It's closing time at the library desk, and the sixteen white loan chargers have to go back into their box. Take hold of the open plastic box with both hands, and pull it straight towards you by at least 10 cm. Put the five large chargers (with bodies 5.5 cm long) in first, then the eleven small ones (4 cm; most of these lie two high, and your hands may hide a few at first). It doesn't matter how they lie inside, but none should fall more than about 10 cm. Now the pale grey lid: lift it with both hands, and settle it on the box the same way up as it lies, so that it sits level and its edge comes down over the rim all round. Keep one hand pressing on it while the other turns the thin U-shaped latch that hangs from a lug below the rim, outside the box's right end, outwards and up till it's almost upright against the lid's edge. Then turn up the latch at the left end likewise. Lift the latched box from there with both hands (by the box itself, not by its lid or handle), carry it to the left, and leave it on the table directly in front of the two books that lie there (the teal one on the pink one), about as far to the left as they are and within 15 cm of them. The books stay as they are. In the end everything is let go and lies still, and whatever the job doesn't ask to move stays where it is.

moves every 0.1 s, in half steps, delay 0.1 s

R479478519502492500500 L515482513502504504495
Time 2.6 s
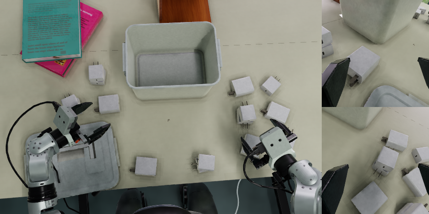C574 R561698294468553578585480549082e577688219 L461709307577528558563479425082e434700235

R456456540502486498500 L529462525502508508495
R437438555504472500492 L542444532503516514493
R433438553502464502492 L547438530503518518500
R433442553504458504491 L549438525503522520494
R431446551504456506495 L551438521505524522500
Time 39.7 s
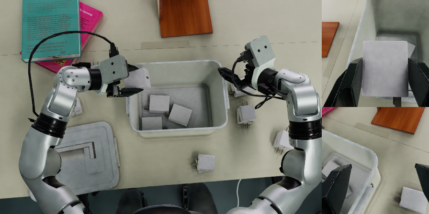C574 R545686333449561561584520551075e574665266 L491685321583553518518505402048e439667269

R555538513495514488500 L570500498
R554544511493514486500 L566506497502502498490
R548544508493512484500 L566510495
R542552504489512481506 L562516495500502500490
R538554502487512481506 L558518497
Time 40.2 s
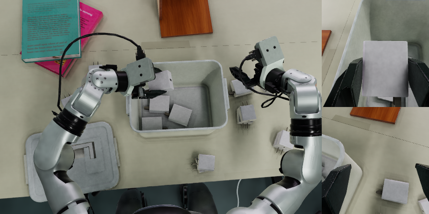C574 R555693336459567562589514543077e573665266 L505690320583553517517505402048e445669272

R532556500485512481500 L556524497498500500490
R532558496483512479500 L552528499
R524560491481510479500 L548534498498498502490
R523560489479510479500 L546536496
R518542491485508485500 L528520499
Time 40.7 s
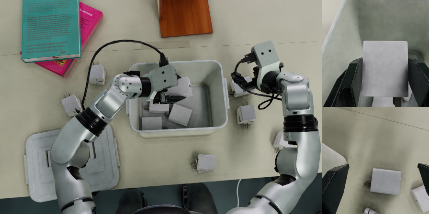C574 R558704335471577557593508537081e571667268 L517698319582555516517503401048e452673275

R516538491487506485500 L526518499
R517538489487506487500 L526516501502500498490
R515540489487506487500 L528518497
R516526493491506490500 L518508501
R512524493493504490500 L516506499
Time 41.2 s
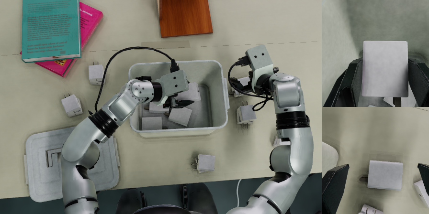C574 R559710334477583551594505534081e569668270 L523705318581557516518502402048e456676275

R512524493492504492500 L516504499
R510522493492502492500 L518506497
R512524491492504492500 L516502497
R512522491492504492500 L516502497
R510520493494502494500 L516502497502500498490
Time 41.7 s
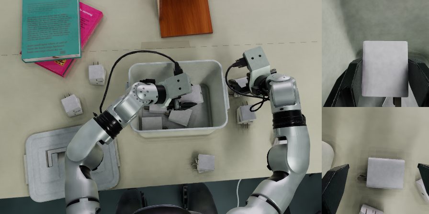C574 R559713333481585549594503533081e568669271 L525708318581557516518502402048e458678275

R510524493492502494500 L516502497
R514520493494502494500 L512500499
R512514493494502494500 L508496498
R512506495498502494500 L506492500
R512508495496502494500 L506490498
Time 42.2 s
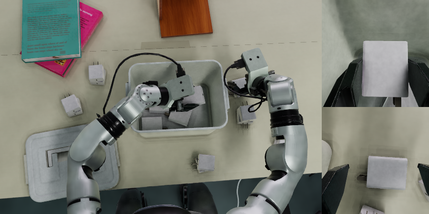C574 R559716333482586547595503532081e567670271 L526710318580557517519502402047e459679275

R510506495 L506490498
R514508495496502496500 L508488498
R508504496 L506490498
R506502498 L506492498
L504492498
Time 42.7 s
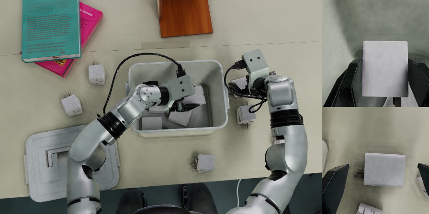C574 R560717332483587546595502532081e567670271 L526710318580557517519502402047e459679275

L502494498
hold
hold
hold
hold
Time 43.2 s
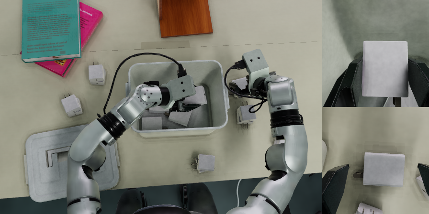C574 R560717332484587546595501532081e567670271 L527709317581556516518503402047e459679275

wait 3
R498524506494508496500 L500500502500500500516
R497546510488516493500 L500500502500500500516
R497564510488514495500 L482486501500498498511
R506566506494510498500 L462472502498494498500
R508544504498504498485 L446456499496486498500
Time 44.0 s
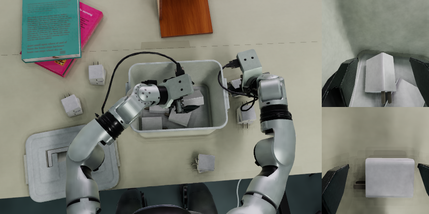C574 R559724334488590542597500526081e562671274 L525707318581556518519504402062e457678275

R504522502500500498485 L444454495492480496500
R506510498500500498492 L456456492494482494500
R500504500500498500482 L454460492492478494500
R498504498500498500482 L446458495492472494500
R502506496498500500490 L452464496492474494500
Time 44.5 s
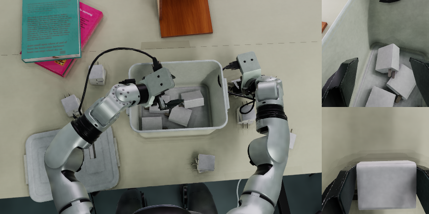C574 R560727335489590543597500525058e559673275 L512697320578554530535501406062e446675272

R498506496498500500475 L454470496492474494500
R500504496498500500475 L452472498494472494500
R500478498500498500476 L446476499494470494500
R502454500504498502490 L450478497494474494500
R502428504510494506490 L454484500496476496500
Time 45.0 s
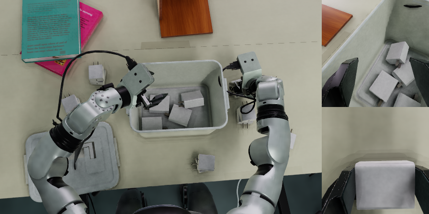C574 R561726334490590542597499525057e560672275 L501690320572552545555497416062e439673268

R492414510515490511490 L458488498496478496500
R494420508515490511490 L464494498496482498500
R482416509519488515490 L468496498496484498500
R476410509521486517490 L468500500496484498500e491512488
R472402509525484519490 L464502500496482498500e491514488
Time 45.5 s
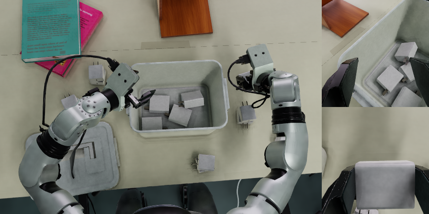C574 R562711335483585549595502530057e567667272 L492686321566551555566496425062e435673264

R480426505517488513490 L472502501498486500500
R466426502519486517490 L472500499498486500500
R458424498519486519490 L470504498498486500500
R450410495521484521490 L464506498498484498500
R462436494515488517490 L474506499498488498500
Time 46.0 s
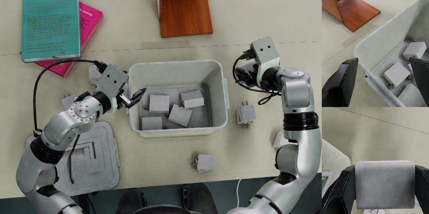C574 R556696335470576557592507539057e571664269 L486685321559551562574496433062e433675262

R456442490513486517490 L468506500498484500500
R443438487513484519490 L458506500498480500500
R451452485509488514490 L462508500498482500500
R449462483507486512490 L460510498498482500500
R441468481505484512490 L454512498498478500500
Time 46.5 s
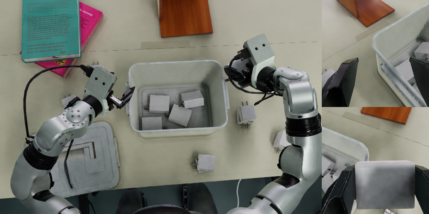C574 R547687332457569558587513548057e572663268 L479686322551551569582496443062e430675258

R433474477503482512490 L444518497498474500500
R431478474501482512490 L446516497500474500500
R431488474497482510490 L446518497502472500500
R431494474496480508490 L446520497502472500500
R435502475496480506490 L448522495500472500500
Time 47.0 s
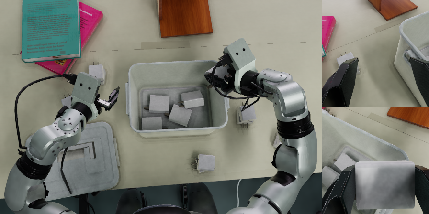C574 R533686327446568550579519558057e570665269 L467689321536551578591497459062e427677253

R435502475496480504490 L446520495500470500500
R437512475494480502490 L446526493500470500500
R441516477494480500490 L446528493500470502500
R443520479494480498490 L448528493502468502500
R445522479494480498490 L448530491502466502500e503530476
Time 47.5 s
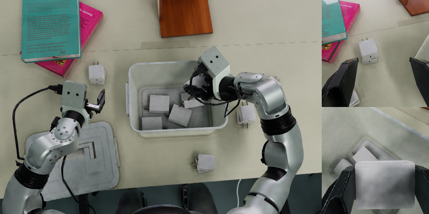C574 R519691322440571536570524568057e565668273 L456694320519551584598498480062e425681247

R447528479494482496490e481498513 L448532489504464502500
R451530481494482496490e481498511 L448530489504462502500
R447532479494482498490 L448530489504462502500
R449534481494484498490 L453534488502462502500
R468516492498490500490 L466524490502474502500
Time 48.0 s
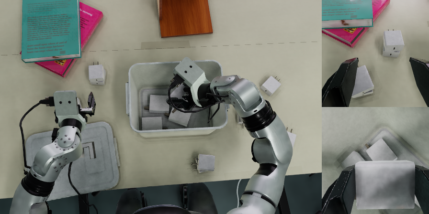C574 R509699317440577523561525575057e560669276 L447700319498550587600498503062e426687242

R474514497500494500490 L472524491502476502500
R472512497502494502490 L477528489500478502500
R466514492502492502490 L477532487500478502500
R480508497 L483524489498486504500
R484504499 L487522489498488502500
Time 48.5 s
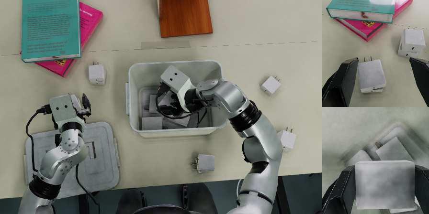C574 R502706313441579516556526579057e556672277 L441705318481547586597497523062e429692240

R482502499502500504490 L491522490498488502500
R478502497e496498502 L491524490498488502500
R480498497502498504490e496496502 L491522490498490502500
R480496497 L493524490498492502500
R480494499502498506490 L493524490498492502500
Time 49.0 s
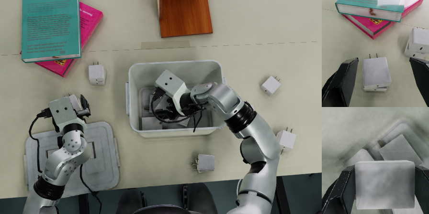C574 R500710311443580515556525579057e555673277 L439707317474546585595496531062e430694240

R478494499502498506490 L491524490498492502500
R484492501502500506490 L493520490496492502500
R488492501 L494518492496496504500
R492490504502500506490 L496516494496498504500
R492488504502500506490 L496514494
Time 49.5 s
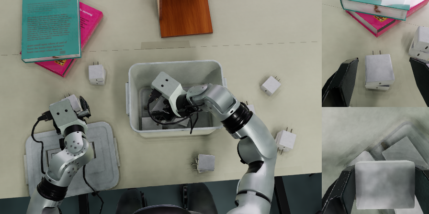C574 R498711311443581515555525580057e554674277 L438708316471546584594496535062e431696239

R492488502502500506490 L496514494
R494488502 L498514494
R494492502 L498510494
R496496500 L498506496
L500504498
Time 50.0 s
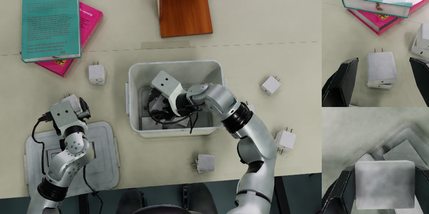C574 R497710311441579515555526580056e554674277 L438710315470547583593497536062e431696239

hold
hold
hold
hold
R500500500500500500518 L495520510500506500500
R500502500500500500518 L493540518500510500500
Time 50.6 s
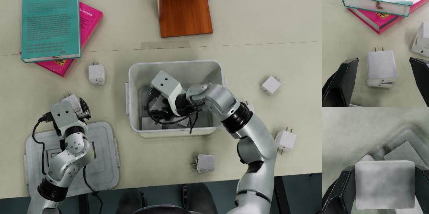C574 R497710311440579515554526580058e554674277 L438710316470547583594498535062e431696238

R520486507500502502514 L489554519498506500494
R539472512502506502500 L491554520500502500494
R553456519504514504500 L495536512500502500467
R555446521506518508500 L498516506500502500470
R547452516506518508500 L500502502500500500483
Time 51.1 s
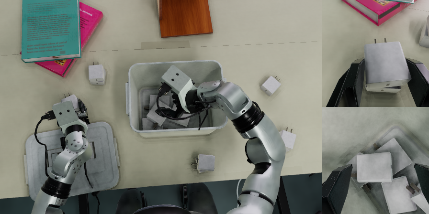C574 R504704314440577520558525577073e558672276 L436720319473547584595497532042e433698238

R551456517506522508500 L500502500500500500487
R553452521508526508500 L500502500500500500487
R557452523508526508500 L502502500500500500487
R555456521508526508500e535482478 L510480503498504500490
R559460521508530506500e535480476 L520458507498510500490
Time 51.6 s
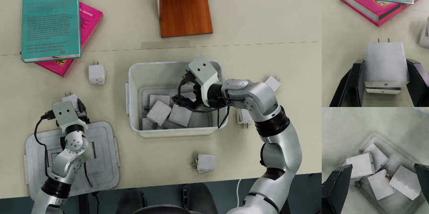C574 R516694319440572536570525567073e566669272 L436719319473547584595498532041e433698238

R549468519506526506500 L543440516498520496490
R537476514504520504500 L553432523500526494490
R531482514504516502500 L551444519498526496490
R535488514502518502500 L551448517498526498490
R537492514502520502500 L559446519498530498490
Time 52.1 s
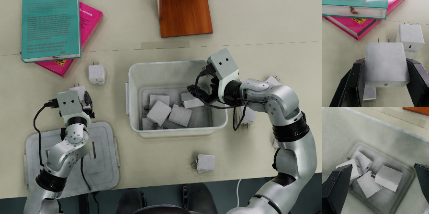C574 R525688322446568549580523556073e571667268 L445709322487549586599497517041e431693244

R539490514502520500500 L559446519498530496490
R541492514502518500500 L563450515498532496490
R541494514500518500500 L565454513496534498490
R541498514500518500500 L559456513496530498490
R541498514500520500500 L560458509494532498490
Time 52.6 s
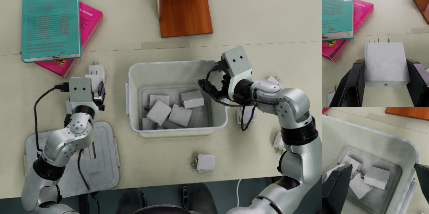C574 R533686325452567556586522546073e573666266 L458697327507549587600496494041e431687253

R547500514500522498500 L564458507494534496490
R541502512498520498500 L560460507496530496490
R547504512498522498500 L558466503496528496490
R553508513496524496500 L562466501494530496490
R561514513496526496500 L566466497494532496490
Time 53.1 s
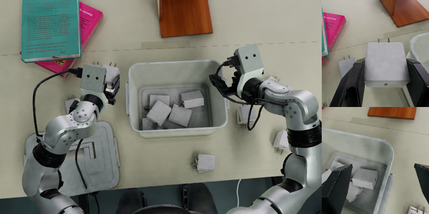C574 R541686327462568562592521534073e575666264 L471689328527551582596495472041e434681261

R559516513494526496500 L568472495490532495490e530482536
R561522513494528496495 L569484489488530495490e534486534
R559522513492528494495 L567486487486530495490
R560526509492528494500 L561492487486526495490
R560528509490528494500e498516502 L569502481482528497490
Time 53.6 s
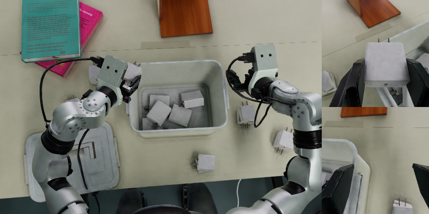C574 R552690330476572566597518516069e576666262 L486685326545556569587490451041e440677268

R558532507490528495500e496520502 L569514479480526499490
R560534505490530494500 L565518479480524499490
R562536503488532491500 L561524479480520501490
R554536505488530493500 L557526481482518503490
R550538503488530495500 L559528479482518503490
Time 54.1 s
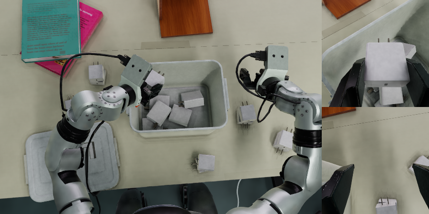C574 R563696331493577564599514495069e575669263 L500690322556566551577482439041e448675273

R550540503488532495500 L557530483484516505490
R550544501486532495500 L555532485486514505490
R550544499486534495500 L551532487488510507490
R548546498486536493500e483524513 L553530487488510507490
R546544498486536493500e479524515 L555528487488510505490
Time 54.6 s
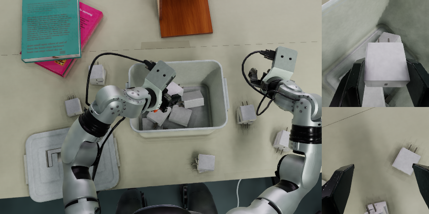C574 R572704331509582557595510471069e574672264 L512700317557574535571476434041e456675276

R540528496490526494500 L532516496494504504490
R540524494492524494500 L530514496496502504490
R528522497494522496500 L532510496498504502490
R526526497492522496500 L536512494498504502490
R522520497494516496500 L524504499
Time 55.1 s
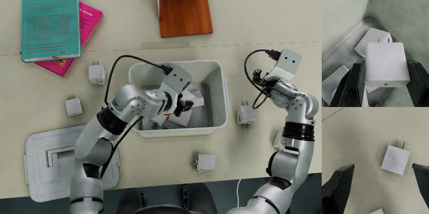C574 R577711331520585549588506454069e571676266 L520706314556579527569474433041e463675277

R520514497496512496500 L520500499
R516512499496510496500 L522498499502502500490
R514514499496510496500 L524498497
R514514499496510494500 L520500497
R512512499496508494500 L518496499
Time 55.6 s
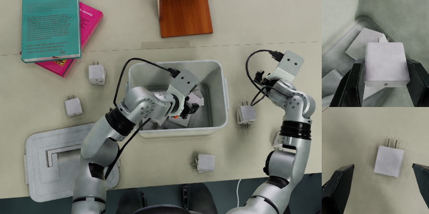C574 R580714331525586545584504446069e569676267 L523709314555580526569474432041e466675277

R512512497496508496500 L520498497500502500490
R512512497496508496500 L518500497
R510508499496506496500 L514498499
R510504499496504496500 L510492501
R508502498 L510490501
